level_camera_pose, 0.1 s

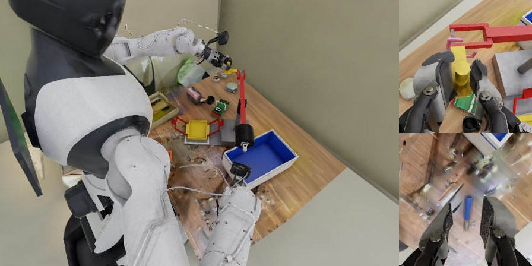R 143 783 258, 13 90 42, 94 1 -33, 32. L 147 623 858, 88 43 -19, -19 -4 -98, 16. Camera 919, 0 81 58, 100 0 0
R536696314513590542594501467032 L537656465588543481481496402016

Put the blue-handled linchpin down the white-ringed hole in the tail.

R534700311513591538594501465032 L535660465587546482482495402011
